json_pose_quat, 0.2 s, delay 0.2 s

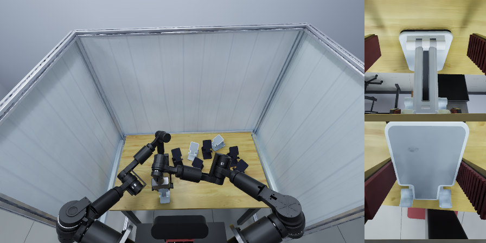R 292 116 94, 17 1 -99, 9 -100 0, 63. L 347 121 31, -59 -4 -80, 7 -100 0, 86. Camera -126 -11 1244, 65 0 -76, -2 -100 -1
{"right": {"position": [0.292, 0.116, 0.094], "rotation": [0.003, -0.996, -0.043, -0.083], "gripper": 0.063}, "left": {"position": [0.347, 0.121, 0.031], "rotation": [0.011, 0.949, 0.034, -0.313], "gripper": 0.086}}

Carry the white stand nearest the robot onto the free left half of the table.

{"right": {"position": [0.291, 0.116, 0.094], "gripper": 0.054}, "left": {"position": [0.341, 0.119, 0.025], "rotation": [0.010, 0.949, 0.032, -0.313], "gripper": 0.085}}
